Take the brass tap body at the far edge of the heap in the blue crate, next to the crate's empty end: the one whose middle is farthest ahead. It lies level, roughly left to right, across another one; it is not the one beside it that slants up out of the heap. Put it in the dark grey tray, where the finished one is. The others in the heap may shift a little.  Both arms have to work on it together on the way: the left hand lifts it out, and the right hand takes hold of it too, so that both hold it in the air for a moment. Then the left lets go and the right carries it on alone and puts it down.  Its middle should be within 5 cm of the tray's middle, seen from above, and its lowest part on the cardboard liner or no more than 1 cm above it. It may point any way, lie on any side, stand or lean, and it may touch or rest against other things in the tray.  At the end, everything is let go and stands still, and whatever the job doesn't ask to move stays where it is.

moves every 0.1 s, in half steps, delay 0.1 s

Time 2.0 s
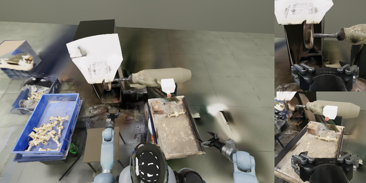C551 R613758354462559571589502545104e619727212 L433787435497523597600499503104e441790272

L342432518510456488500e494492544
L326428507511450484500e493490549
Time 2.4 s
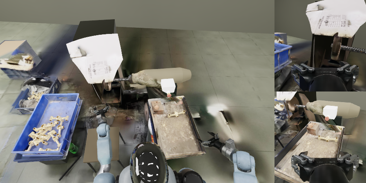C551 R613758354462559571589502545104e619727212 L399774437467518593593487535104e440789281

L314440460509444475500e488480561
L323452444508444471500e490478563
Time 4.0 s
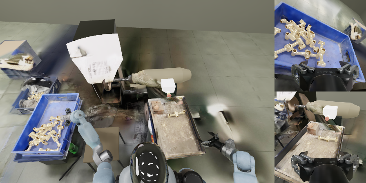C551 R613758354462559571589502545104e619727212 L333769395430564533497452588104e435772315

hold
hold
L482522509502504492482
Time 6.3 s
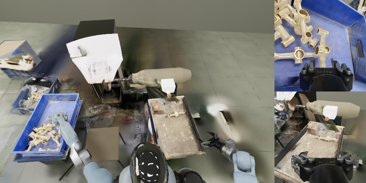C551 R613758354462559571589502545104e619727212 L310800411458579544498451587052e401754311

L500504500498500500460
L502500502500500500460
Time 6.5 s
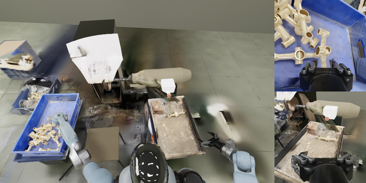C551 R613758354462559571589502545104e619727212 L309801411458579544498451587032e401754310

L500500502500500500478
L500498502500500500480
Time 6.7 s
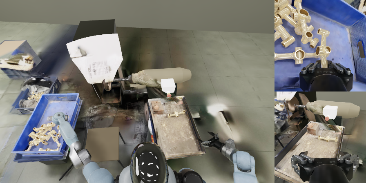C551 R613758354462559571589502545104e619727212 L309801411458580543498451587021e401754310

L500498500500500500480
L502500500500500502480
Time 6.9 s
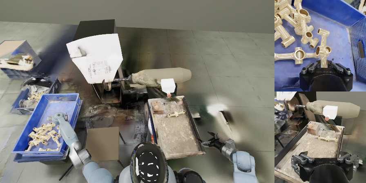C551 R613758354462559571589502545104e619727212 L309801411458580543498451587021e401754311

hold
hold
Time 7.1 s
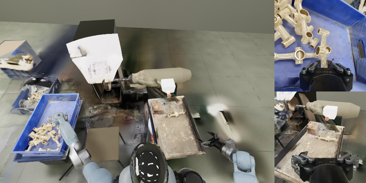C551 R613758354462559571589502545104e619727212 L309801411458580543498451587021e401754310

hold
hold
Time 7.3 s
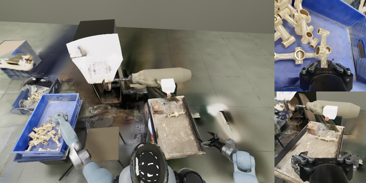C551 R613758354462559571589502545104e619727212 L309801411457579543498451587021e401754310

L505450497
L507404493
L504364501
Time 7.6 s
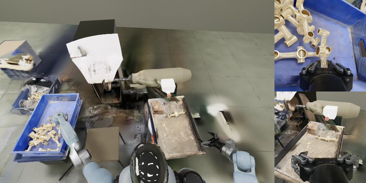C551 R613758354462559571589502545104e619727212 L311798409458581541498454589021e401754311

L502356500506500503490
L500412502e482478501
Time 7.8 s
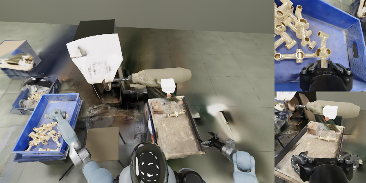C551 R613758354462559571589502545104e619727212 L312785408458580542498453588012e400752312

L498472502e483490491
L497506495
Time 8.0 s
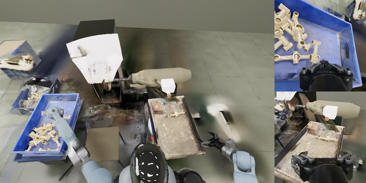C551 R613758354462559571589502545104e619727212 L312776409457579544498451587000e399750313

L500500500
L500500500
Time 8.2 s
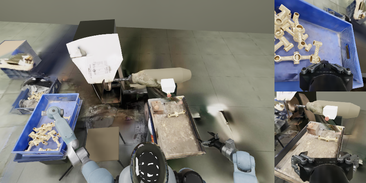C551 R613758354462559571589502545104e619727212 L312777409457579543499452587000e399749312

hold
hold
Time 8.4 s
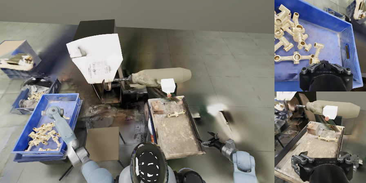C551 R613758354462559571589502545104e619727212 L312776409457579543499452587000e399749312

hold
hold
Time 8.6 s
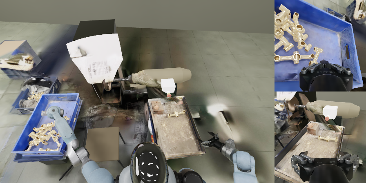C551 R613758354462559571589502545104e619727212 L312776409457579543499452587000e399749312

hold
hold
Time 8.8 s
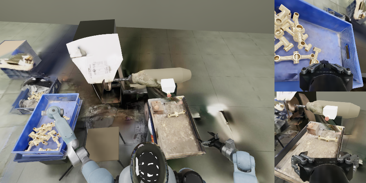C551 R613758354462559571589502545104e619727212 L312777409457579543498452587000e399749312

hold
hold
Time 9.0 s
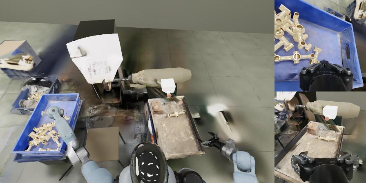C551 R613758354462559571589502545104e619727212 L312777409457579543498452588000e399749312

hold
L513516486501512494517
L526532472504524489517
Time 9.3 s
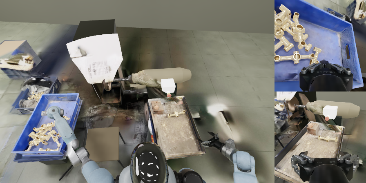C551 R613758354462559571589502545104e619727212 L313777409459580544500451587002e398750311

L520538461502524488531e472524435
L516530469502520490521e467512437
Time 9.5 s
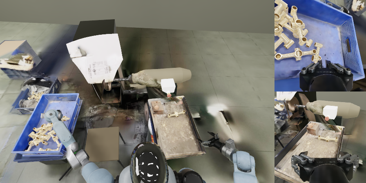C551 R613758354462559571589502545104e619727212 L316781407468581549505450586017e397752307

L512524472499516496512
L509516485500510498500
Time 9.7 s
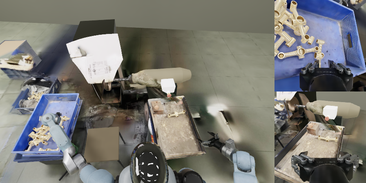C551 R613758354462559571589502545104e619727212 L317784404473582551510449586032e394753301

L508510489501508496517e478496465
L508508489501508496517e469488457
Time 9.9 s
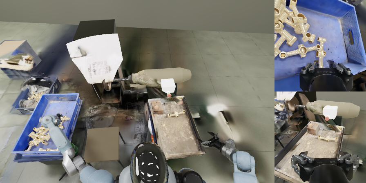C551 R613758354462559571589502545104e619727212 L319786403477582553512448585035e393754298

L501514484498508498512
L508516489500508498500
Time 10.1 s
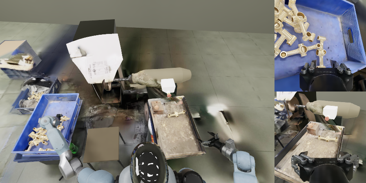C551 R613758354462559571589502545104e619727212 L319786401479582554514448584048e390753294

L506512489500506498500
L506510489500508498500e474482464
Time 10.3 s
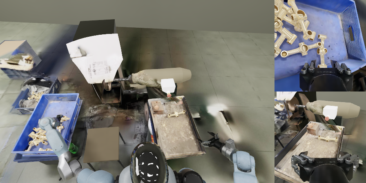C551 R613758354462559571589502545104e619727212 L320788401482582555515447584050e388752292

L506508491500508498500e470476464
L500510488
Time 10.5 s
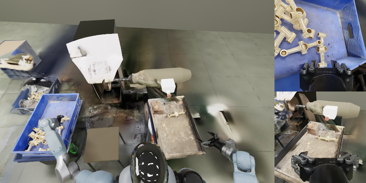C551 R613758354462559571589502545104e619727212 L321788400484581556517446583050e386751288

L501508496
Le494492497
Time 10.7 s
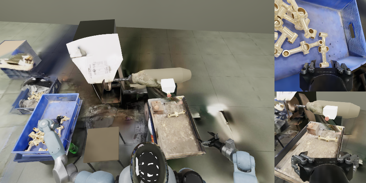C551 R613758354462559571589502545104e619727212 L321789399485582555518447583050e384750286

Le494492497
hold
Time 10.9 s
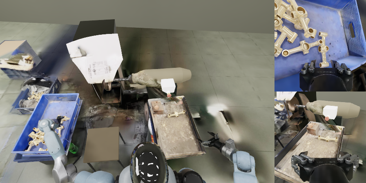C551 R613758354462559571589502545104e619727212 L321789399485582555518447583050e384749286

hold
hold
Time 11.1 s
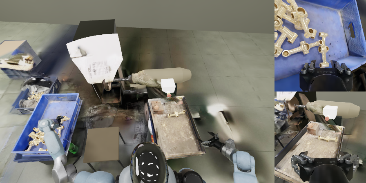C551 R613758354462559571589502545104e619727212 L321789399485582555518447583050e384749286

L501524518498498498496
L499546536496498497500
L505550540
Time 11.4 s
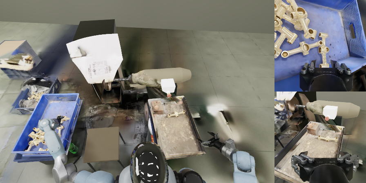C551 R613758354462559571589502545104e619727212 L320792401484582555517448584048e384749288

L501550539496498497494e498474534
L497552538496498497494e497468536
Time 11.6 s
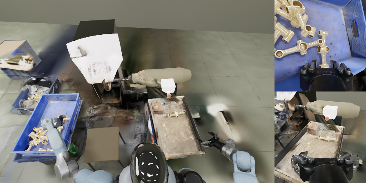C551 R613758354462559571589502545104e619727212 L321797406485583554516448584046e385747292

L493550527494498499500
L497530516
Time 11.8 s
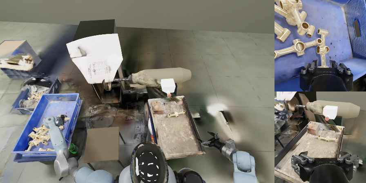C551 R613758354462559571589502545104e619727212 L320802409485584553515449585042e385745296

L501524516
L497522518
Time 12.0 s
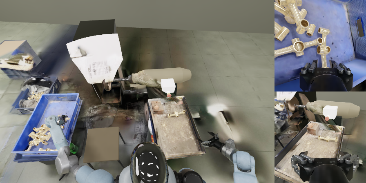C551 R613758354462559571589502545104e619727212 L320805411485584552514450585041e386744299

L501526516e499482518
L500520512e496482511
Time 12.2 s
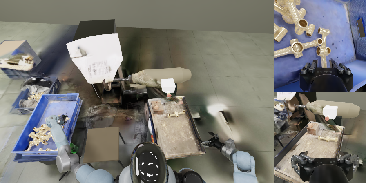C551 R613758354462559571589502545104e619727212 L320807413485584553514449585041e387742301

L493518505
L495514507
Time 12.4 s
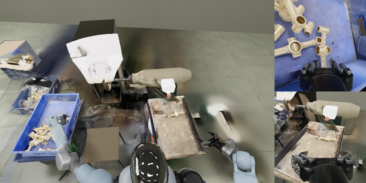C551 R613758354462559571589502545104e619727212 L319809414485584552515450585041e386740303

L502512511
L502512509
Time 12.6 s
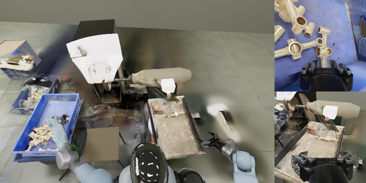C551 R613758354462559571589502545104e619727212 L319811414485584552514450585041e387740304

L500512508
L503510507
